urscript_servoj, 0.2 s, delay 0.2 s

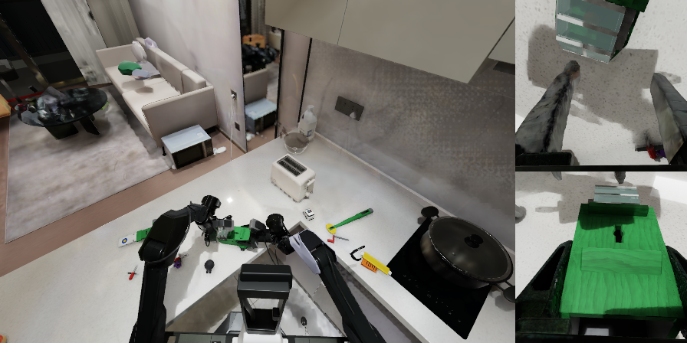R joints 34 150 -89 -43 44 -22, 425 99 62, 14 95 -27, 99 -15 0, 66. L joints -16 123 -88 34 -1 69, 413 214 79, 18 -10 -98, -98 -11 -17, 61. Camera -50 2 966, 70 3 -72, 4 -100 0
servoj([0.5937, 2.6214, -1.5489, -0.7484, 0.7653, -0.3895]) # right
rq_move(88) # right
servoj([-0.2724, 2.1510, -1.5411, 0.5978, -0.0121, 1.2000]) # left
rq_move(101) # left

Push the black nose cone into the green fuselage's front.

rq_move(122) # right
servoj([-0.3947, 1.9660, -1.1388, 0.3892, 0.2067, 0.5928]) # left
rq_move(99) # left
